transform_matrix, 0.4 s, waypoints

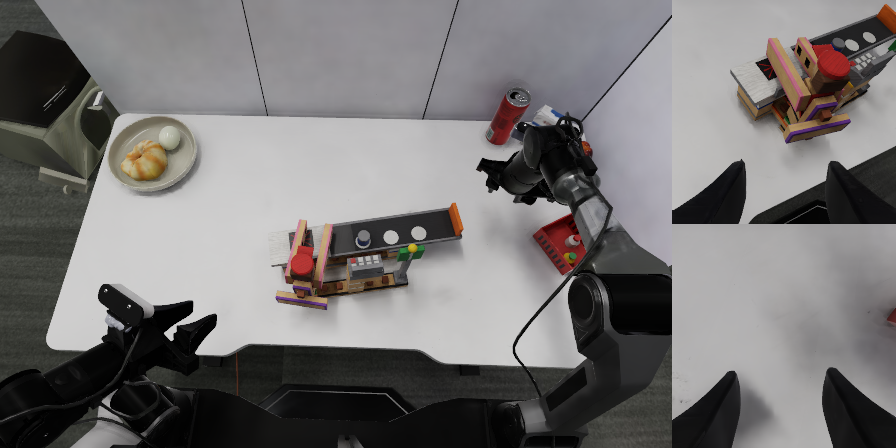R 413 -308 143, 20 -7 -98, -43 -90 -2, 41. L 122 212 261, 60 -48 -64, -43 -87 25, 40. Camera 2 0 859, 42 3 -91, 4 -100 -1
right matrix: 0.880 -0.433 0.197 0.413 -0.427 -0.901 -0.074 -0.308 0.209 -0.019 -0.978 0.143; gripper: 0.041
left matrix: 0.672 -0.427 0.605 0.122 -0.120 -0.869 -0.480 0.212 0.731 0.250 -0.635 0.261; gripper: 0.040

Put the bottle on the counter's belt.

right matrix: 0.765 -0.623 0.165 0.405 -0.613 -0.782 -0.114 -0.376 0.200 -0.014 -0.980 0.124; gripper: 0.042
left matrix: 0.673 -0.426 0.605 0.123 -0.120 -0.869 -0.479 0.212 0.730 0.250 -0.636 0.261
